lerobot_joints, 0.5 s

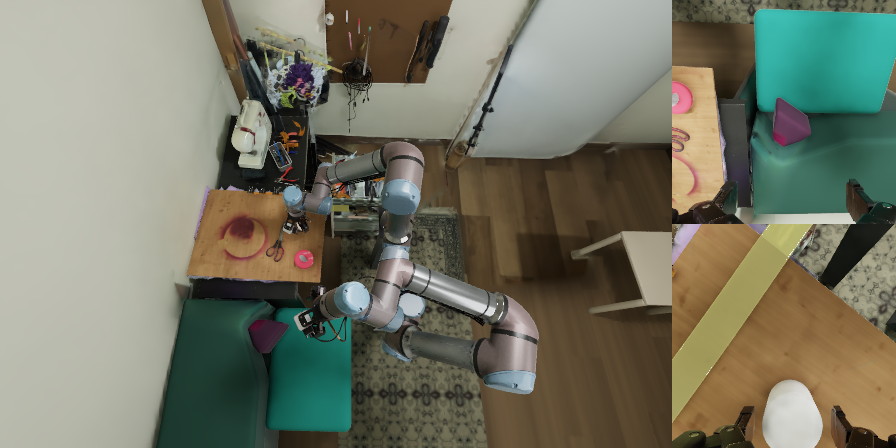R joints 78 -82 124 -132 -90 -46, 466 -169 59, 0 0 -100, -57 82 0, 64. L joints 73 -125 112 -101 -80 -15, 374 281 404, 44 4 -90, -3 100 3, 87. Camera 284 394 1450, 1 -38 -93, -100 -2 0
{"right_j1.pos": 78.5, "right_j2.pos": -81.5, "right_j3.pos": 124.3, "right_j4.pos": -132.2, "right_j5.pos": -90.4, "right_j6.pos": -45.8, "right_grip.pos": 73, "left_j1.pos": 73.1, "left_j2.pos": -125.2, "left_j3.pos": 112.5, "left_j4.pos": -101.2, "left_j5.pos": -80.4, "left_j6.pos": -15.5, "left_grip.pos": 100}

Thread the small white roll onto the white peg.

{"right_j1.pos": 78.5, "right_j2.pos": -81.2, "right_j3.pos": 124.4, "right_j4.pos": -132.7, "right_j5.pos": -90.4, "right_j6.pos": -45.8, "right_grip.pos": 26, "left_j1.pos": 73.1, "left_j2.pos": -125.2, "left_j3.pos": 112.5, "left_j4.pos": -101.2, "left_j5.pos": -80.4, "left_j6.pos": -15.5, "left_grip.pos": 100}
